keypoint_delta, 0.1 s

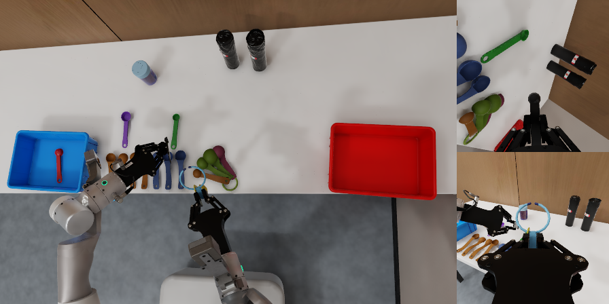R -173 662 28, -38 24 89, 92 1 39, 11. L -294 741 152, 57 52 64, -2 -77 64, 12. Camera 861, -16 97 18, 99 17 0

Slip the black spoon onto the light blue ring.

R500500500510500504490500496 L519499473495495506506473520
